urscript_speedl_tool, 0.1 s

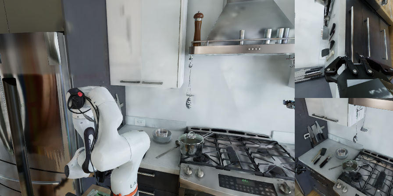R -235 749 1004, 64 41 65, -12 89 -44, 33. Camera 713, 0 23 97, 100 0 0

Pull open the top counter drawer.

speedl(in_tool([-0.009, 0.003, 0.055, 0.00, 0.00, 0.00]), a=5)
rq_move(161)
